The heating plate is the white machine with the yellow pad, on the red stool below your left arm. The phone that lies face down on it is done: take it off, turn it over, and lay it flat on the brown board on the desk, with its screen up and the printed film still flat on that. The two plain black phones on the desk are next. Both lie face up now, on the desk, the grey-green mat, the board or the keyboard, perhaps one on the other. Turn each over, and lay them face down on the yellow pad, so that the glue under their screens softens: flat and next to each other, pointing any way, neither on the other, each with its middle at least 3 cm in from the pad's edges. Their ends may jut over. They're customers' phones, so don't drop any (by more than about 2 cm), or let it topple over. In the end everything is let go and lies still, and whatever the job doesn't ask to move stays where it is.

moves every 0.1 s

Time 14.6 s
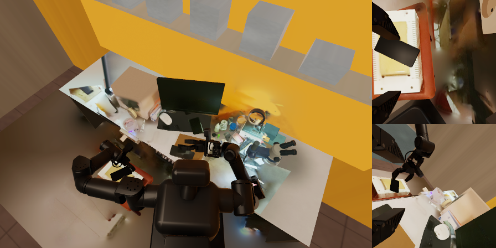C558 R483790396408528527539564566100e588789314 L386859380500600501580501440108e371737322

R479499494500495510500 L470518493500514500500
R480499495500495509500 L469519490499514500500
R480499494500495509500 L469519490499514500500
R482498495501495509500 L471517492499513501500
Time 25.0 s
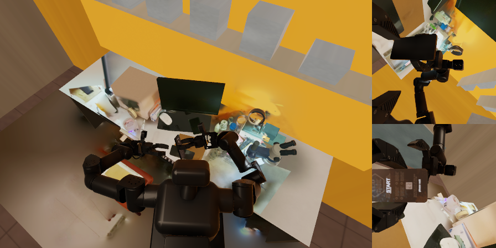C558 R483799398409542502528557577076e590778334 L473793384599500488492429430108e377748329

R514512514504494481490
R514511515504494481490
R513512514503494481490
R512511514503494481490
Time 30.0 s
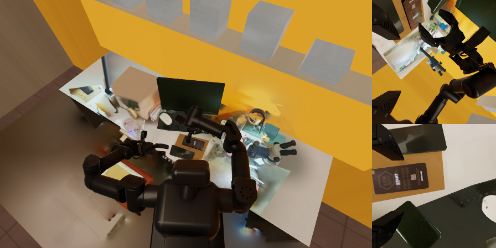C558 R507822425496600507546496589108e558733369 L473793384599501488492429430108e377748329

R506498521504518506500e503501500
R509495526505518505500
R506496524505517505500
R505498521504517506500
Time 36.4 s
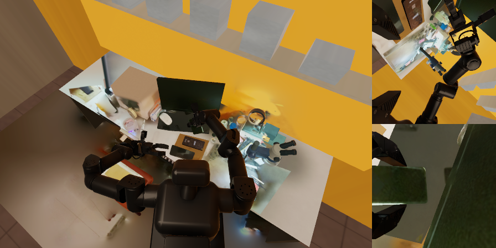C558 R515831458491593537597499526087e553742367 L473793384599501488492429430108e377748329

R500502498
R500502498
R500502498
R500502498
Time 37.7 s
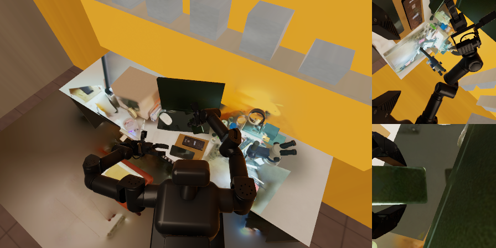C558 R515828456491593535596499526087e555742367 L473793384599501488492429430108e377748329

R499495504
R499497502
R499498501
hold
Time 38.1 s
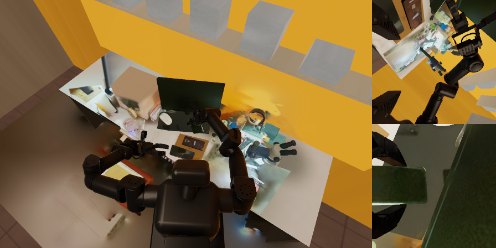C558 R515827457491593536596499526087e556741367 L473793384599501488492429430108e377748329

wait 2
R500486500 L499496502
R499471499501500501490 L498492504
R494466495503499506490e534506497 L497489506
R490470489504498510490 L497488506
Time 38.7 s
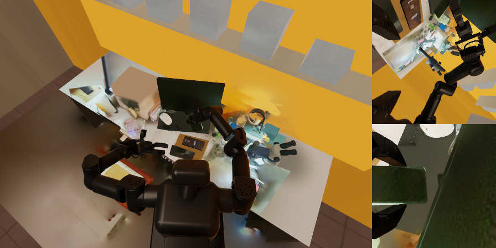C558 R513816456486591539596504527087e564742366 L472790386599501488492429430108e377747329

R488478481505496514490 L498489506
R485480477506496517490 L498488505
R485482474506496518490 L498488505
R484482474505496518490 L497488506
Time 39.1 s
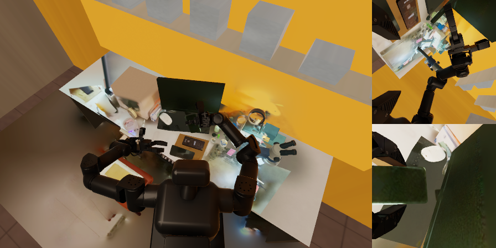C558 R507806447462581545591524533087e583752359 L471787388599501488492429430108e376745329

R484482474505496518490 L498488506
R484481474506496518490 L497488506
R485482474506496517490 L497489506
R485482474506496517490 L498489506
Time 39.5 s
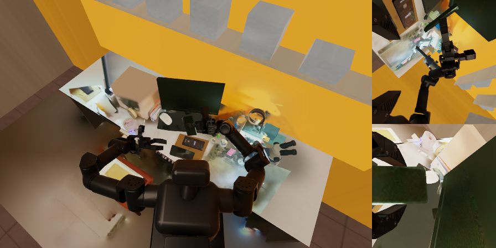C558 R500797438440564548580544541087e594761348 L471783390599501488492429430108e376744329

R485481474506496517490 L498488506
R485481474506496517490 L497488507
R484482474505497517490 L496488506
R484482474505497518490e507521470 L496489506
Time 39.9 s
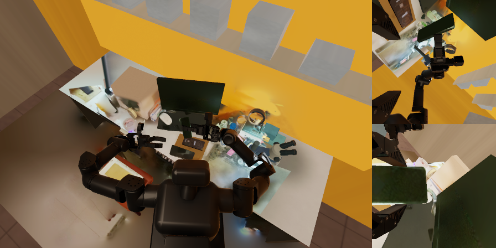C558 R493787428424542549564558550087e601767337 L469779391599501488492429430108e376743330

R484482473506496518490 L497489507
R485482474505496517490 L497489507
R485482474505496517490 L498489506
R485481474506496518490 L499490505
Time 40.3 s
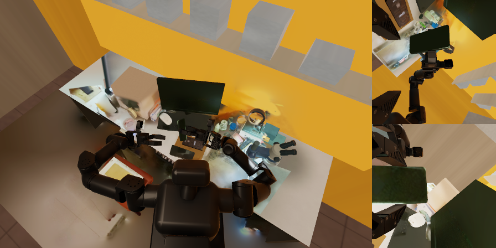C558 R487777418413516547544568559087e602774327 L469775393599501488492429430108e375742330

R484482474505496517490 L500491505
R483482474505496517490 L502491504
R483479474505496518490 L503493504
R483481475504496517490 L505494502
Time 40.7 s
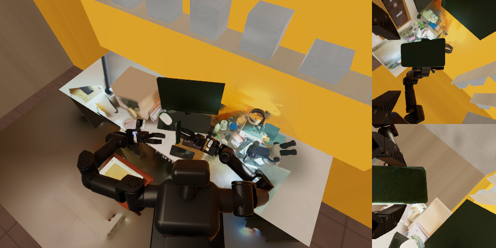C558 R480768409410489542523571567087e599781319 L469773395599501488492429430108e376741330

R488490483502498510490e486514486 L504496501
R487494488502499508490e484513490 L505496500
R485491490503498508490 L506496501
R484493490501498507490 L506496500
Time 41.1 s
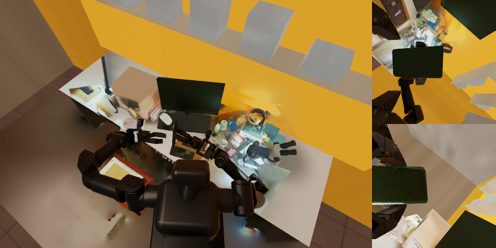C558 R475764404411477539513570570087e593785315 L471772395599501488492429430108e376741331

R486497495500499504490 L505497500
R487500498 L505498500
R488500499 L504498500
R490499500 L504498500
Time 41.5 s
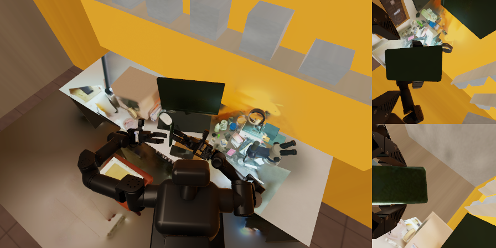C558 R471764403411475539511571570087e589787316 L472771395599501488492429430108e376741331

R491499499 L503498500
R491499499500500501490 L503498500
R491499500 L503498500
R492500500 L504498500
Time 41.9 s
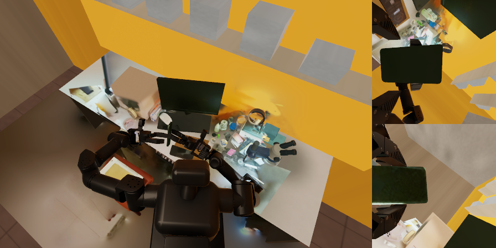C558 R468764404412474539511571570087e587788317 L473771395599501488492429430108e376741331

R496499499 L503498500
R498499499 L502498500
R499499499 L501498501
R499499499 L501498501
R499499498
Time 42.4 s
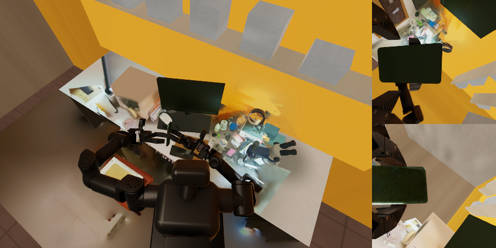C558 R467764404412474539511571570087e586788317 L473771395599501488492429430108e376741332

R499499498
R499500499
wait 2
L501500500500500499460
L502500500500500499460
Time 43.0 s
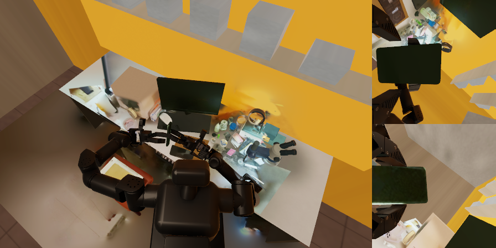C558 R467764403412474539510571570087e586788317 L474771395599500488492429430097e376741332

L501500499500500500460
L500500499500500500474
L501500499500500500481
L501500499500500500481
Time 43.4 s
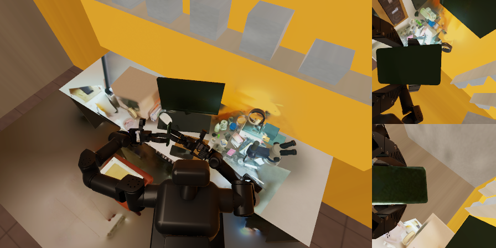C558 R467763403412474539510571570087e586788317 L474771395599500488492429430084e376741332

R500501500500500500522 L500500499500500500481
R500500500500500500522
R500501500500500500519
R501501500500499500509 L499501500
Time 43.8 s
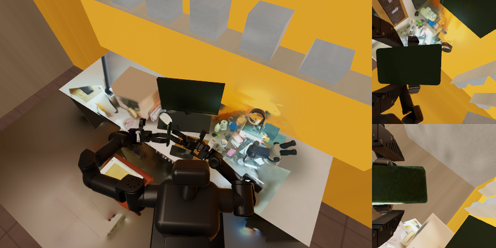C558 R467763403412474539510571570107e587788317 L474771395599500488492429430084e376741332

R511502498500499499500 L484504501500500501490
R520503497500499497500 L470507502500500503490
R516502498 L477506504499499503490
R509504498501499496500 L481510502499498505490
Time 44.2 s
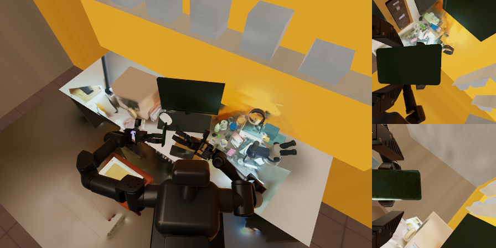C558 R472765403410477538511570570108e592786316 L466774395599504488495429430084e375740329

R508508496500497493500 L476517498500498507490
R510507498500498493500 L472519498500498508490
R508506500501498492500 L474520497499498508490
R504510498501496490500 L473522497499498509490
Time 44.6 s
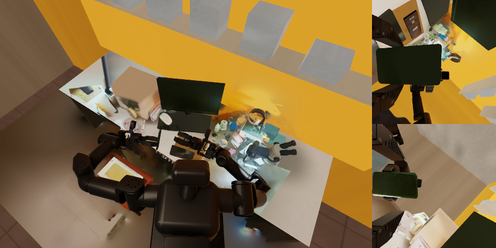C558 R475769402407487534517569571108e597782318 L455782393598516490505428431084e373738326

R504509499501496489500 L472524497500498510490
R504509499501496489500 L472523497500498510490
R504509499501496489500 L472523497499498510490
R504510499501496489500 L472523497499498510490
